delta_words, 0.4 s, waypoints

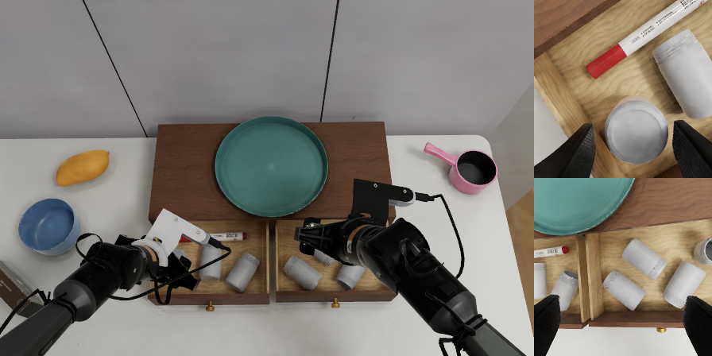R 97 750 250, -20 91 37, 96 25 -9, 87. L -191 883 255, 17 94 30, 86 1 -50, 52. Camera 969, -1 90 43, 100 2 0

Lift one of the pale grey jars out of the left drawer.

R left 41 up 24 away 19 tipnear 15 cw 19 tipleft 26 close 9 L right 4 down 15 away 5 tipaway 0 close 26
